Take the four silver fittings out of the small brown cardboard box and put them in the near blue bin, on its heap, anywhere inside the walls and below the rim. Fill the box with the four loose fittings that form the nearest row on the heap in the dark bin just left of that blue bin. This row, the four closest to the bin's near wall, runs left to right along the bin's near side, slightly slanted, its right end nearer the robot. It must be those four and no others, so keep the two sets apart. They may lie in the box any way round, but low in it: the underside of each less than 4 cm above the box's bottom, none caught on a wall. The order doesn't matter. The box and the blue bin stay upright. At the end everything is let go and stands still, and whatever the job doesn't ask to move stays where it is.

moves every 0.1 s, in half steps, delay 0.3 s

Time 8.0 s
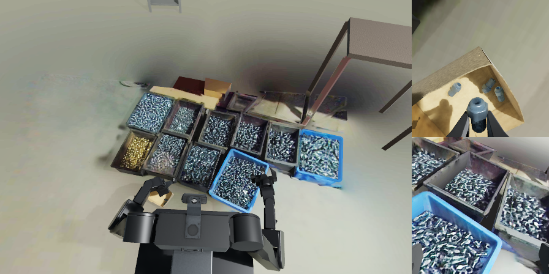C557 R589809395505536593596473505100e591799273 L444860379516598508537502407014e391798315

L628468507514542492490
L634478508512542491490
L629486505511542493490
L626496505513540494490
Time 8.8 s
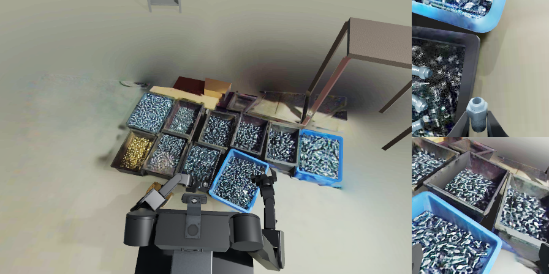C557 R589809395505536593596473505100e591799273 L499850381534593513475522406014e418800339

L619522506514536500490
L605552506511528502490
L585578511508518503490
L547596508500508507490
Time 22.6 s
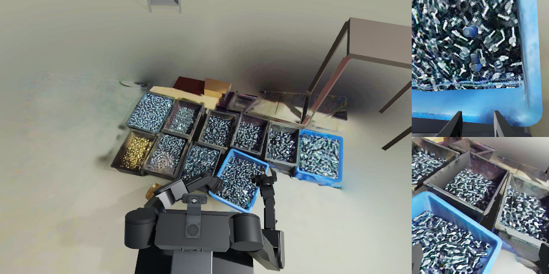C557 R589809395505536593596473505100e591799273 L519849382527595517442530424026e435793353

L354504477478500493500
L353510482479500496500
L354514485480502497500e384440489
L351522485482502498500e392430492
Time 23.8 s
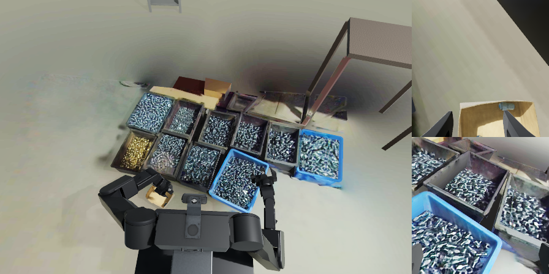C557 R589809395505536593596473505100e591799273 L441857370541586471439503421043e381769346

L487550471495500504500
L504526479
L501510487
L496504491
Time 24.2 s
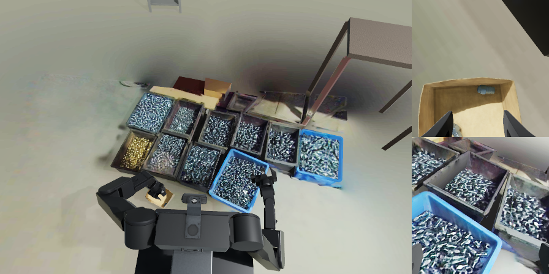C557 R589809395505536593596473505100e591799273 L434867368540587471440501420043e380769345

L496504491
L496504491
L498504492
L496504495
L497502498
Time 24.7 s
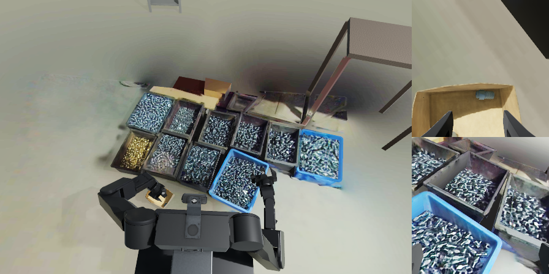C557 R589809395505536593596473505100e591799273 L434868367540587470440500420043e381770345

hold
hold
hold
L501518494499500502496
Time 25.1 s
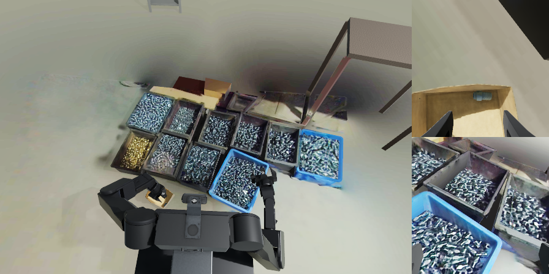C557 R589809395505536593596473505100e591799273 L434868367540587470440500420043e382771345

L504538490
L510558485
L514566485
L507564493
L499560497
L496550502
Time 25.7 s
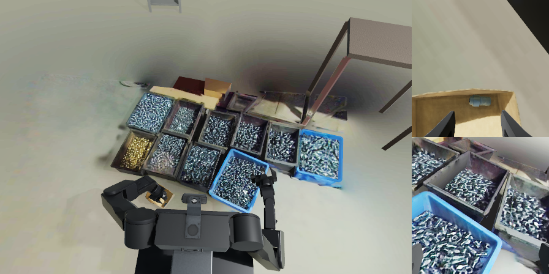C557 R589809395505536593596473505100e591799273 L435878365540587470440500420039e386775346

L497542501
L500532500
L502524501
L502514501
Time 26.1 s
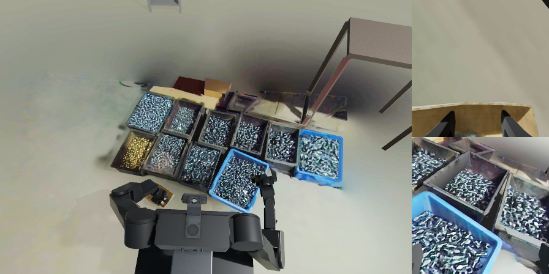C557 R589809395505536593596473505100e591799273 L434888364539587470440499420039e393781347

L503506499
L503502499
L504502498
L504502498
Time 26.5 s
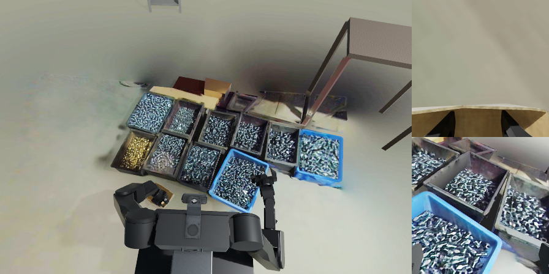C557 R589809395505536593596473505100e591799273 L434891364539587470440499420039e396783347

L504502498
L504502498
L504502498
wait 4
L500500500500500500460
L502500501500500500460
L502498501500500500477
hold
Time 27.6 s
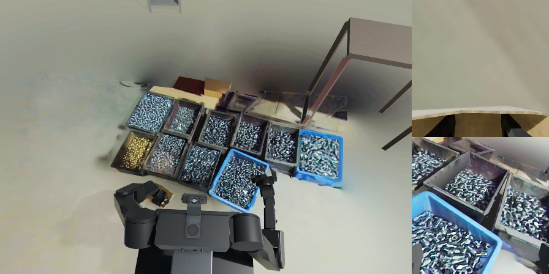C557 R589809395505536593596473505100e591799273 L435891364539587470440499420023e396783347

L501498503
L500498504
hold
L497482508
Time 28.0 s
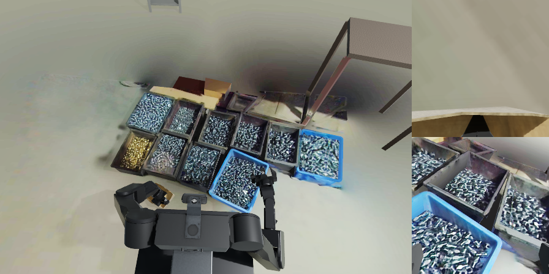C557 R589809395505536593596473505100e591799273 L435891364539587469440499420000e395782347

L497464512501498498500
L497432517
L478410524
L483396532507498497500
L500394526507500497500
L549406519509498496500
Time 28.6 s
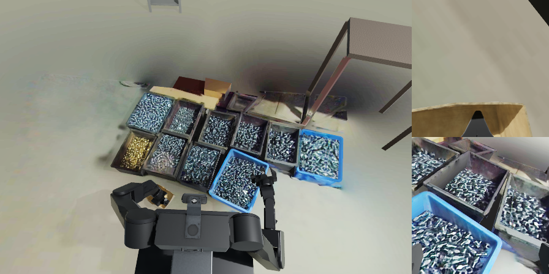C557 R589809395505536593596473505100e591799273 L432880364538587467440496420000e388777346

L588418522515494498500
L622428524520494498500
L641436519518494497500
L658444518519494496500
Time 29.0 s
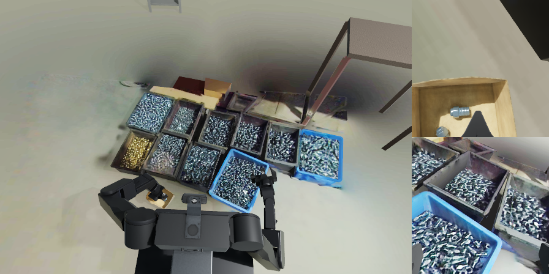C557 R589809395505536593596473505100e591799273 L439864369534591476445499417000e384774344

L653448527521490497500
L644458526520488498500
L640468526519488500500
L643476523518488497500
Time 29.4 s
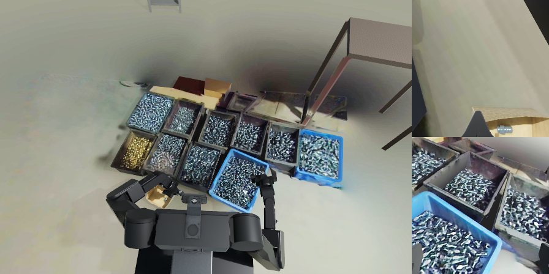C557 R589809395505536593596473505100e591799273 L464855372532594490449508414000e391782343

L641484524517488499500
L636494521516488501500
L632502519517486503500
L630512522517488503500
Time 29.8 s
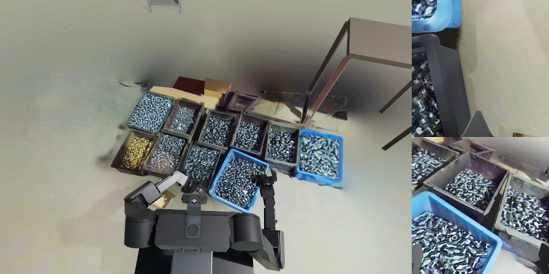C557 R589809395505536593596473505100e591799273 L495850379530595509457522412000e414793345

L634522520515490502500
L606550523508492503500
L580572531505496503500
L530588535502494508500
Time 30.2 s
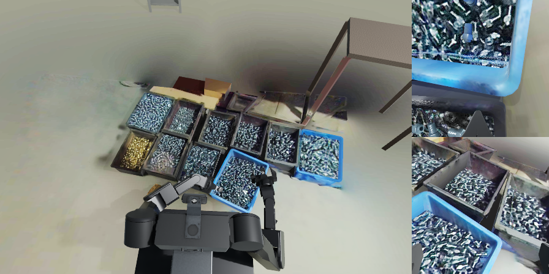C557 R589809395505536593596473505100e591799273 L519852384526593525465533412000e434797348

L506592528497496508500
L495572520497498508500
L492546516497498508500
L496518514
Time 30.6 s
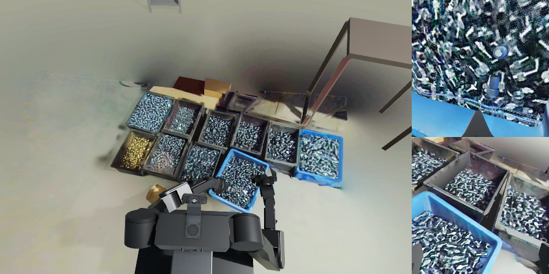C557 R589809395505536593596473505100e591799273 L533867389527592527467535413000e452794351

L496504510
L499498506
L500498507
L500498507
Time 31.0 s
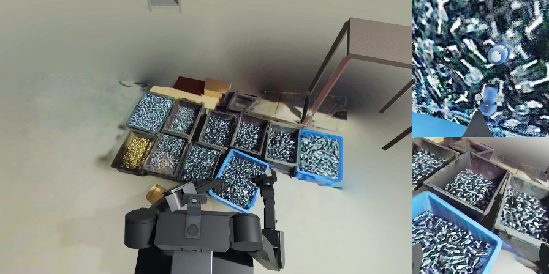C557 R589809395505536593596473505100e591799273 L532872390525593526467534412000e456793352

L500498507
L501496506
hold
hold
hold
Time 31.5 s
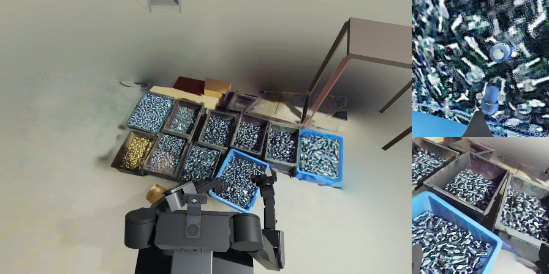C557 R589809395505536593596473505100e591799273 L532871390525593527467534412000e456792352

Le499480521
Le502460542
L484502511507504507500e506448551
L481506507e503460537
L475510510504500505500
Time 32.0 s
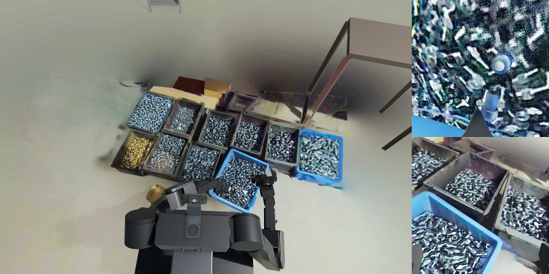C557 R589809395505536593596473505100e591799273 L536870389528593526467535412000e457789355

L486502515503494499500
L495500508
hold
L499498506
